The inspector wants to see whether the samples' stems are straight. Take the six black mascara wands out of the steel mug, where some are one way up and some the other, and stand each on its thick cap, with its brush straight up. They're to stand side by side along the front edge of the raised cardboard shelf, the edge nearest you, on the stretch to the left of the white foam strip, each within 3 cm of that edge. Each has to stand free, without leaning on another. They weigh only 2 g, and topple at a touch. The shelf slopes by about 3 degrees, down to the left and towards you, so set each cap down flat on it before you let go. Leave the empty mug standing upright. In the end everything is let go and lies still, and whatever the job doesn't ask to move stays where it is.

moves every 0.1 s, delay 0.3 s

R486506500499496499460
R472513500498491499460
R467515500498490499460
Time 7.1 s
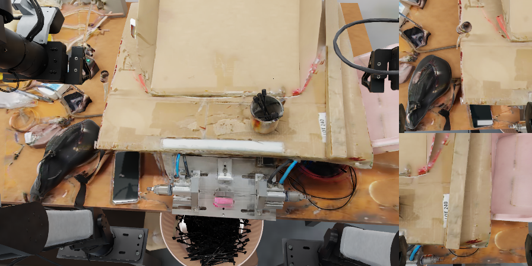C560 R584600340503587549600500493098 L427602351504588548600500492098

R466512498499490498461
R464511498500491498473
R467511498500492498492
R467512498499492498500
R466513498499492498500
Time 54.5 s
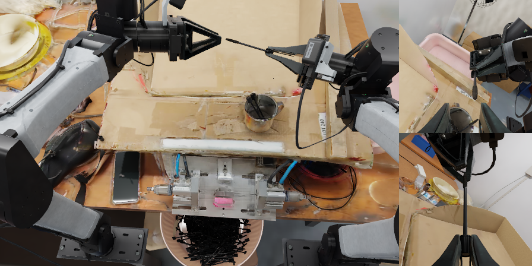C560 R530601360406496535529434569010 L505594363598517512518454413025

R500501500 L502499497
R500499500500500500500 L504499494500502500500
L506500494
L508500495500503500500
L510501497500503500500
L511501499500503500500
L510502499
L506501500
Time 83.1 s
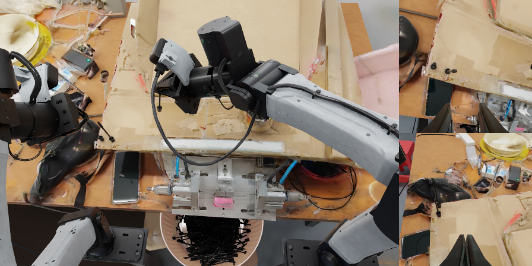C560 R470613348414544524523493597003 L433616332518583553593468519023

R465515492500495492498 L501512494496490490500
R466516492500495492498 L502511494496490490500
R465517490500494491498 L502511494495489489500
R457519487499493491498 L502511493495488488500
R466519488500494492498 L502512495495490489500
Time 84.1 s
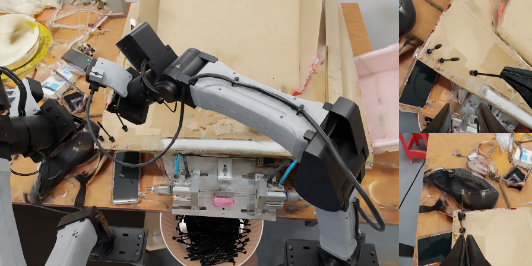C560 R445621342422562509511499599003 L433616328519580557577452541023

R491508496503497499498 L502512492495485485500
R492505496503498500498 L502512490495481482500
R493506495503497499498 L502511491495480481500
R494508494502497499498 L502511490495480481500
R494508494502497498498 L502511491496480480500
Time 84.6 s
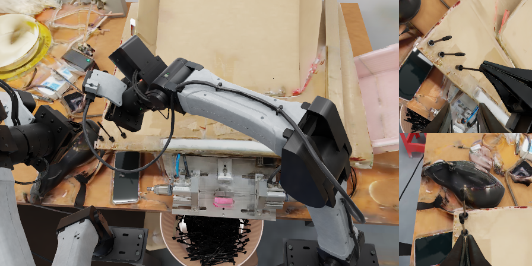C560 R441629342424564508510500599003 L433617325519578560561443555023

R494508494502497498498 L502511491496481481500
R494508494502497498498 L503510492496483482500
R494508494502497498498 L504509494497487485500
R494508494502497498498 L503509494497487486500
R494508494502497498498 L503509493497486485500
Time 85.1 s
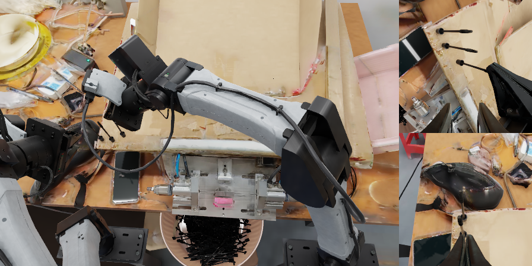C560 R441628342424564508510499599003 L432618321518576563532435569023

R494508494502497498498 L502509494498487486500
R495508495501498499498 L502508498499493490500
R497507497 L503507500499497493500
R499504499 L503507500499500495500
R500504500 L503508500498500495500
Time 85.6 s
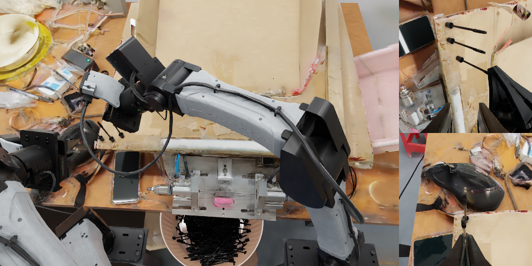C560 R440629341424564508508498600003 L432619318516574565508433574023

R500504500 L502508500498500496500
R500504500 L502508500498500496500
R500504500 L502508500498500496500
R500504500 L502508501498500496500
R500504499 L502508501498500496500
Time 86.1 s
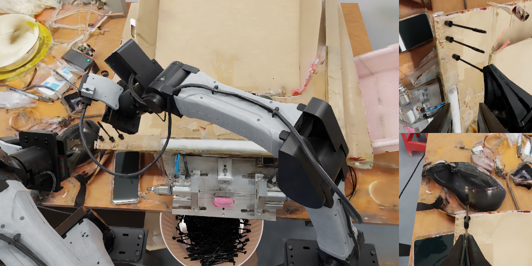C560 R440629341424565508508498600003 L433619318517573566506433574023

R501505499 L501508500498500497500
R501505499 L501508500498500497500
R501505499 L501508500498500497500
R501505499 L502508500498500497500
R499507500500496499498 L502508500498501497500
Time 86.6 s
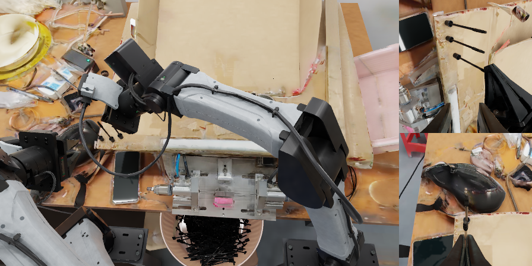C560 R439629341424564508508497600003 L433619318517573566505433574023

R498510501500492500498 L501508500498500497500
R498510501500493500498 L501508500498501497500
R499505500500495501498 L501508500498501497500
R500498500500497502498 L502508501498501497500
R501497501 L502508501498501497500
R501498501 L501508501498500497500
R502499501 L501508501498501497500
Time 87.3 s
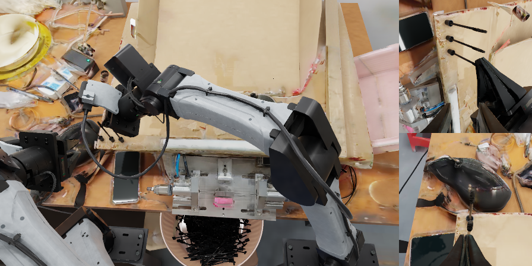C560 R438633340424565504502496600003 L433619317517573566505433574023

R502500501 L501508501498501498500
R502500501 L501508501
R503500500 L501508501498501497500
R503500501 L500508500
R503500500 L500508500
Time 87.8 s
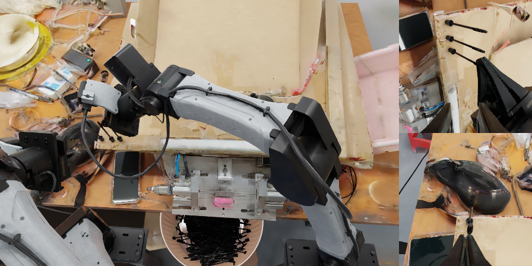C560 R438633340424565504501495600003 L433619318517573566504433574023

R503500501 L501508501
R503500500 L501508501
R503500500 L501508501498501497500
R503500501 L501508501
R503500500 L501508501498501497500
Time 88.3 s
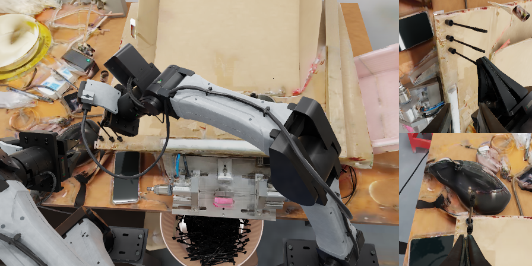C560 R438633340424564504501495600003 L433619317517573566505433574023

R503501500 L501508501498500497500
R503501501 L501508501498500497500
R503501500 L501508501498500497500
R503502501497499500498 L501508501
R504503502496499500498 L501508501
R503503502497500500498 L501508501
R502503502 L501508501
R502502503 L501508501
R501502503499501500498 L501508501
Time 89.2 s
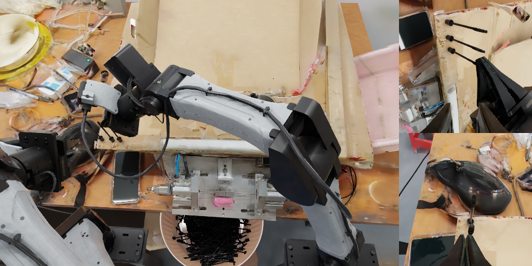C560 R438633340424564503501496600003 L433619317517573566503433574023

R501502503 L500508500
R501502503 L500508500
R502502504 L501508500
R502502504 L501508500
R502502503 L501508500
R502502503 L501508500
R502502502 L501508500
R502502502 L501508500
R502502503 L501508500
R502503502 L501508500
R502503502 L501508500
R502502502 L500508500
R502503502 L500508500
R502503502 L501508500
R502503502 L501508500
R502503502 L501508500
R502503502 L501508501
R502503502 L501508500
R502503502 L500507501
R502502502 L500506501
R502502502 L500506501
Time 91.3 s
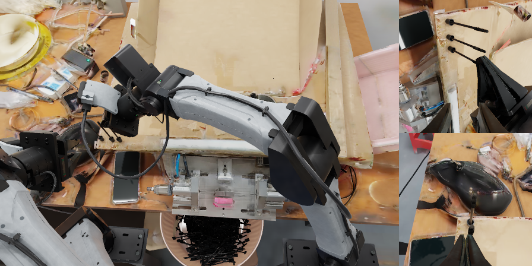C560 R438633340423564503501496600003 L433619318518574565504433574023

R502501501 L500505501
R501502501 L500505501
L500505501
L500505501
L500505501
L500505501
L500504501
L500503501
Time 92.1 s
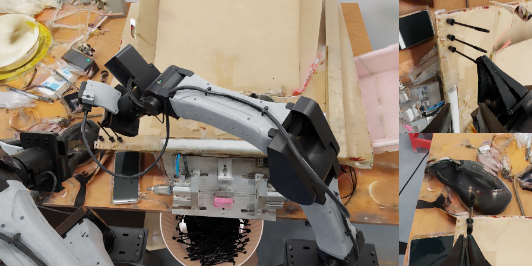C560 R438634340424564503501496600003 L433619317518574565503433575023

hold
hold
hold
hold
R500500499500500500524
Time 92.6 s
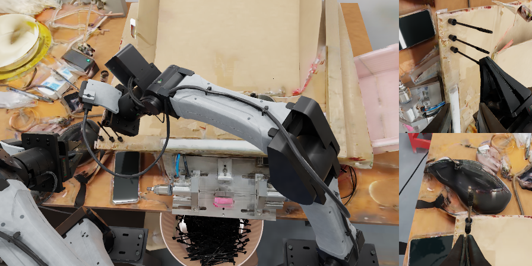C560 R438634341424564504502496600003 L433620318519574565503434575023

R501500499500500500524
R501500499500500500515
hold
hold
hold
hold
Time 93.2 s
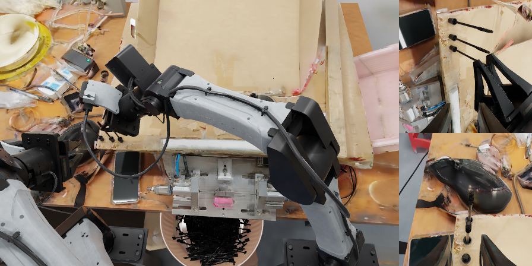C560 R438634341424565504502497600025 L433621318519574564503434575023

R500498500
R500497500
R500497500
R500497500
R500497500
R500497500
R500497499
R500497500
R500498500
R500498500
R500498500
R500498500
R500495499
R500492499501499501500
R499487499502500502500
R499481499503500503500
R501472500504500505500
R504462502505501506500
R516459509504504506500
R529457516503508505500
R537461520502510503500
R540469519500511502495
R541477516500511500495
R542481515499512500500
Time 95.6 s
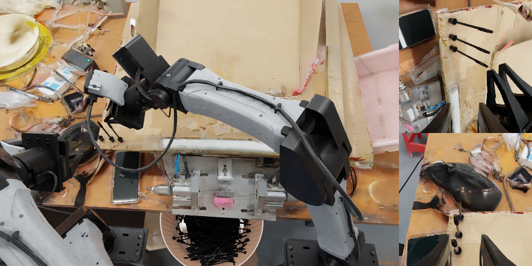C560 R443628344422562508507495600025 L433621318519574564503434575023

R532481511500509500500
R533480510500510500500
R537481509500511500500
R544481510500512500500
R535481509501510500500
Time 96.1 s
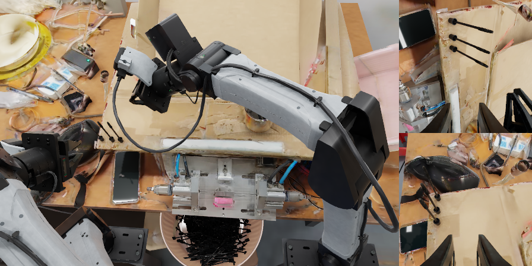C560 R457623352424563516519498598021 L433621318519574564503434575023

R535482507501510500500
R538486505500511500500
R546487505499513499500
R537485505501511499500
R536485503501510500500
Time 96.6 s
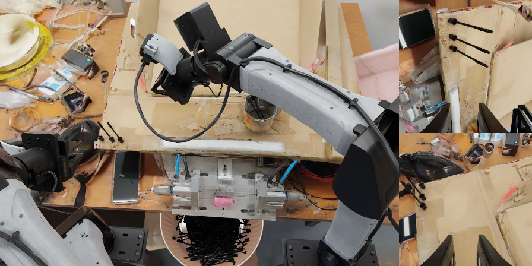C560 R471620356427564525532500595021 L433621318519574564503434575023

R539489501500511500500
R546491501499513499500
R536489500500511499500
R535489498501511500500
R539492496500512500500
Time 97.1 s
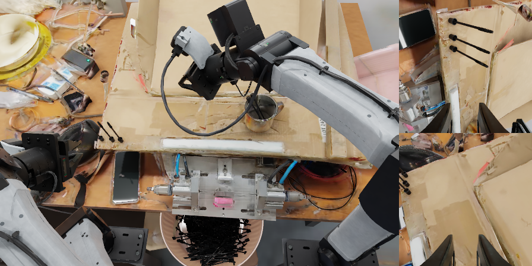C560 R487619359432566533546503589021 L433621318519574564503434575023

R546493496499514499500
R536492497500511499500
R535494495500511500500
R538498492499512499500
R545499491499514499500
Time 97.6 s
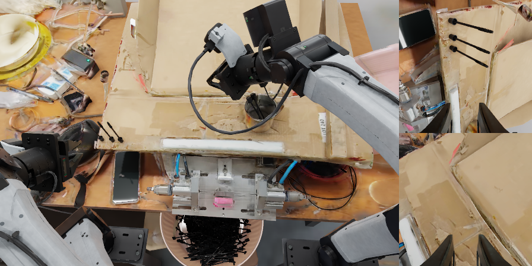C560 R503618359438567541559505580021 L433621318519574564503434575023

R535495493500511499500
R534497491500512499500
R534501489499512499500
R536503488499513499500
R531500490499511499500
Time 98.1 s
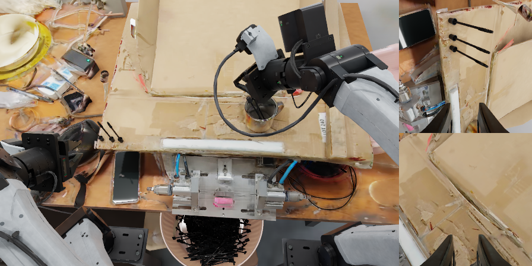C560 R517618357445568548570507571021 L433621318519574564503434575023

R523500492500508499500
R514505496498506499500
R508509498497504498500
R505510499497503498500
R505511500497502498500
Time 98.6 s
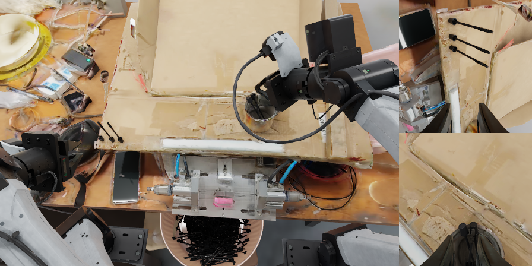C560 R529620353451569553579509561021 L433621318519574564503434575023

R505513501496502497500
R504513502496502497500
R504513501496502497500
R504512501496502497500
R504509500497502498500
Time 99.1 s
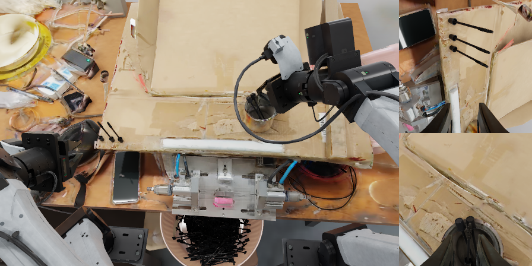C560 R529623353453571552580510559021 L433621318519574564503434575023

R504507500498502498500
R504505499498502498500
R503504499
R503504500
R503504500
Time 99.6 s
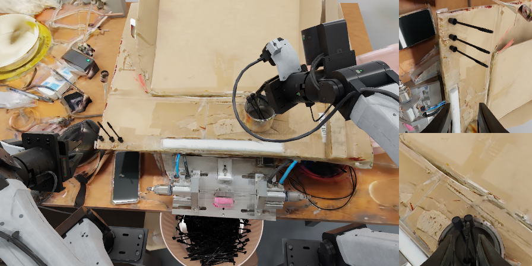C560 R530625354454573550581511558021 L433621318519574564503434575023

R503504500
R503503500
R503503500
R503503500
R503503500
R503503500
R502502500
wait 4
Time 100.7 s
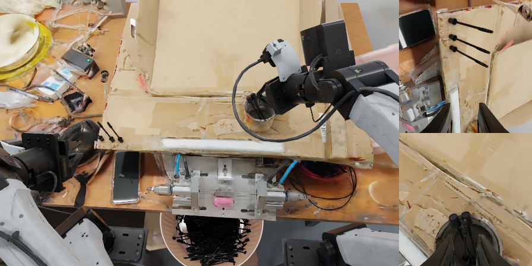C560 R530626354455574550581511557021 L433621318519574564503434575023

R496497503500499500500
R491495507501498500500
R490499509499498500500
R490498510500498500500
R490496507
R491496506501498500500
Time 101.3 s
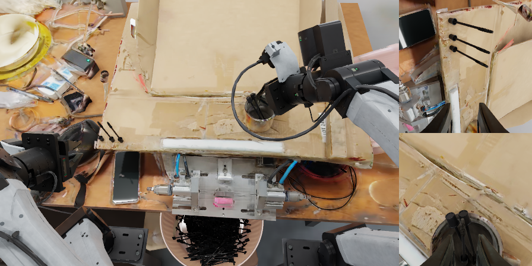C560 R530628354456576548582511556021 L433621318519574564503434575023

R492495505501498501500
R492496506501498501500
R492496505501498501500
R493496504501498501500
R493496504501498501500
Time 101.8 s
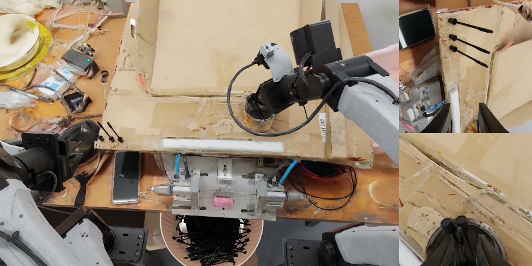C560 R529632356457579544582513556021 L433621318519574564503434575023

R493495503
R493493503
R493492503502498501500
R493492503502498501500
R493492503503498501500
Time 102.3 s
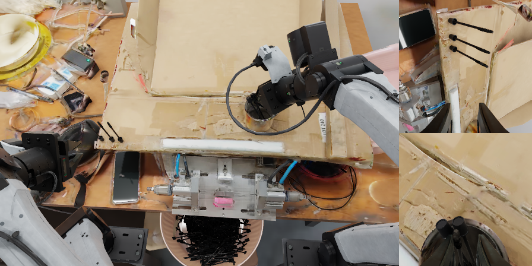C560 R529634356458580542582514556021 L433621318519574564503434575023

R493490503503498501500
R493490503503498501500
R493490503503498501500
R494490503503498501500
R494490503503498501500
R495491503503498501500
R495492503503498501500
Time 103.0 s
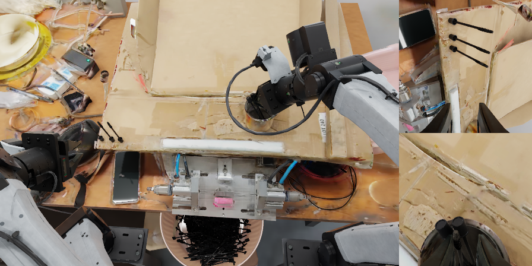C560 R529635356458580542582514556021 L433621318519574564503434575023

R495492503502498501500
R495492503502498501500
R495492503503498501500
R495492502502498501500
R495492502502498501500
R495492502502498501500
R495493502502498501500
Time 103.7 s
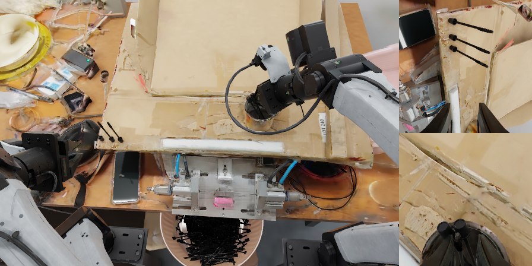C560 R529634356458580542582514556021 L433621318519574564503434575023

R495493502502498501500
R495493502502498501500
R495493502502498501500
R495493502502498501500
R496494501
R497496500
R498498500
R498498500
R498498500
R498498500
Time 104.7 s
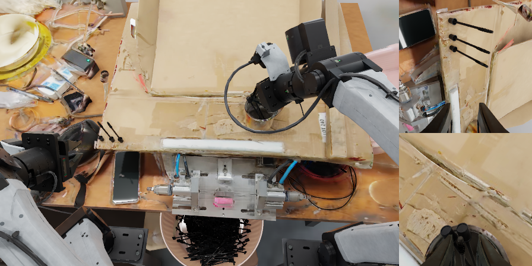C560 R528633357457580543581513557021 L433621318519574564503434575023

R498498500
R499498500
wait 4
R499501499
R498502499
R499502499500500500479
R499502500500500500479
R500502500500500500495
R499502500
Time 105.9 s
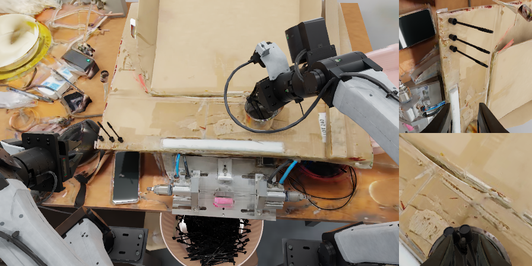C560 R527632357456579543581514557013 L433621318519574564503434575023

hold
R500502500
hold
hold
R500502500
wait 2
R500502500
R500502500
R500502499
R500503499
R500503499
R500503499
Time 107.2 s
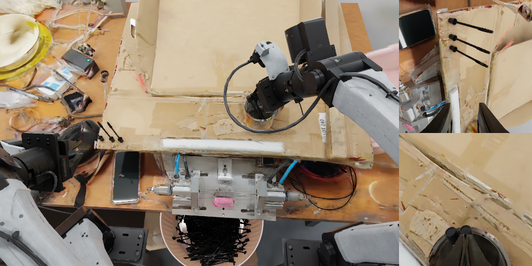C560 R527632357456579543581514558003 L433621318519574564503434575023

R500503498
R500503498
R499500499501499500498
R498497499502499500498
R498495499503499500498
R498492498504499500498
R498487498507499500498
R499482497509500499498
R500476497512501498498
R502473497514502496498
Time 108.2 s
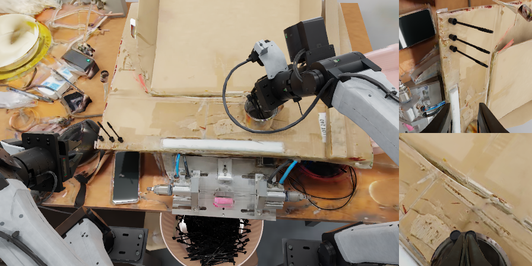C560 R526631358455577545580513559003 L433621318519574564503434575023

R503469498515504495498
R504465498516505494498
R504456499515505494498
R505445500514506495498
R506454501511505497498
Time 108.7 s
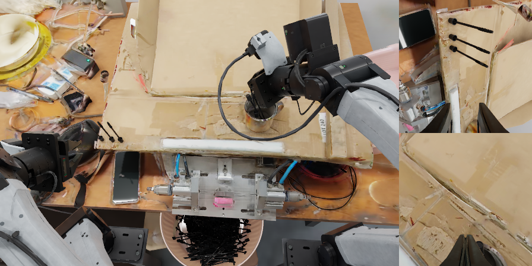C560 R523622358455570555579503561003 L433621318519574564503434575023

R507468501509504498498
R508485499505504498498
R507490498503503498498
R506489498503502499498
R506489498503502499498
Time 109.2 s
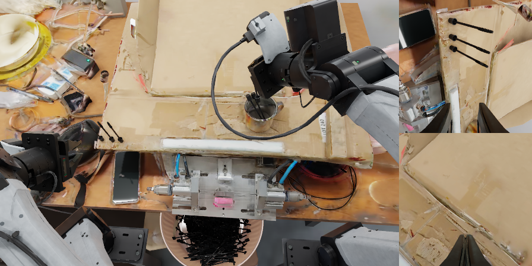C560 R522609358459565564580493559003 L433621318519574564503434575023

R505489498503502499498
R505489498503502499498
R505488498503502499498
R505488498503502500498
R505488499504502500498
R505488499504502500498
R505488498503502500498
